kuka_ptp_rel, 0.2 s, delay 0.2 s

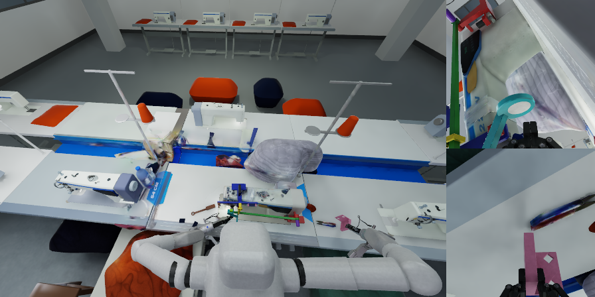R joints 4 117 -68 -86 -49 -13 -21, 233 -686 115, 46 -11 -88, 53 83 18, 14. L joints -33 55 93 -98 73 18 36, 317 21 71, 41 -91 0, 45 21 -87, 0. Camera -42 72 1210, 64 0 -77, -1 -100 -1

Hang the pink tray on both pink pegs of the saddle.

R: PTP_REL {A1 0.51, A2 0.92, A3 -1.79, A4 -1.52, A5 0.04, A6 0.96, A7 -1.80}
R: GRIP(0.0)
